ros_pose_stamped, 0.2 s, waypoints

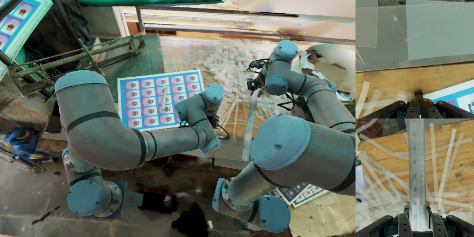R 540 -345 104, -1 0 -100, 21 98 0, 31. L 397 -104 15, 0 0 -100, 11 99 0, 0. Camera 17 9 965, 38 2 -92, 8 -100 1
right_pose: {position: {x: 0.5399, y: -0.3451, z: 0.1040}, orientation: {x: -0.105, y: -0.994, z: 0.001, w: 0.003}}
right_gripper: {position: 0.0305}
left_pose: {position: {x: 0.3969, y: -0.1042, z: 0.0150}, orientation: {x: -0.053, y: -0.999, z: 0.002, w: 0.000}}
left_gripper: {position: 0.0000}

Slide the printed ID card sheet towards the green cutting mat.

right_pose: {position: {x: 0.5397, y: -0.3450, z: 0.1038}, orientation: {x: -0.105, y: -0.994, z: 0.001, w: 0.003}}
right_gripper: {position: 0.0002}
left_pose: {position: {x: 0.3990, y: -0.1027, z: 0.0348}, orientation: {x: -0.054, y: -0.999, z: 0.001, w: 0.001}}
